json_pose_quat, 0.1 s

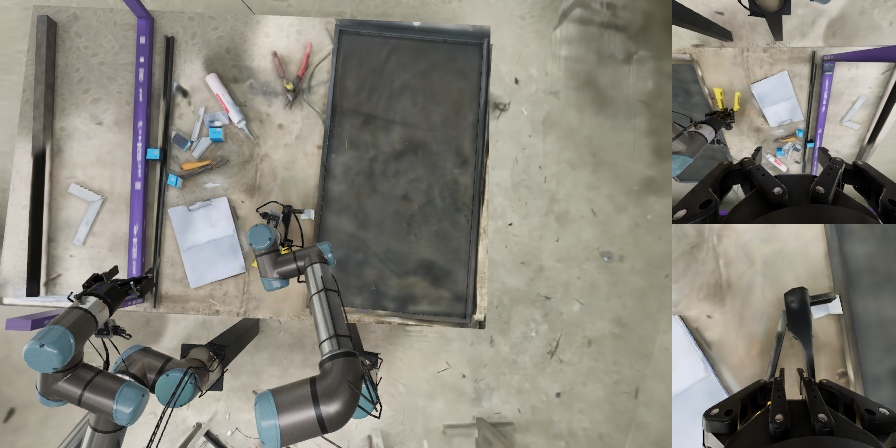R 476 27 64, 0 0 -100, -20 -98 0, 22. L 368 337 423, 47 0 -88, 1 100 1, 88. Camera 432 -188 1393, 8 0 -100, 5 -100 0
{"right": {"position": [0.476, 0.027, 0.064], "rotation": [0.001, -0.995, 0.103, -0.001], "gripper": 0.022}, "left": {"position": [0.368, 0.337, 0.423], "rotation": [0.240, 0.007, 0.971, 0.001], "gripper": 0.088}}

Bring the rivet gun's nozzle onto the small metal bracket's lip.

{"right": {"position": [0.473, 0.031, 0.062], "rotation": [-0.003, -0.996, 0.090, 0.003], "gripper": 0.039}}
